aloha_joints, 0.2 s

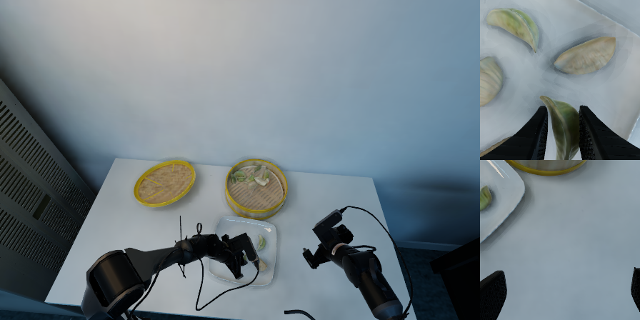R joints 12 56 -39 -3 43 -25, 245 -244 182, 55 10 -83, 54 -80 27, 98. L joints -45 98 -48 -48 22 61, 218 -10 59, 14 -49 -86, -92 -39 7, 22. Camera -56 12 934, 63 0 -78, 5 -100 3
[-0.778, 1.702, -0.839, -0.830, 0.388, 1.073, 0.23, 0.212, 0.974, -0.686, -0.048, 0.751, -0.429, 0.99]

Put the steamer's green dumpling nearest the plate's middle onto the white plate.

[-0.783, 1.739, -0.817, -0.915, 0.360, 1.165, 0.20, 0.212, 0.974, -0.686, -0.048, 0.751, -0.429, 1.00]
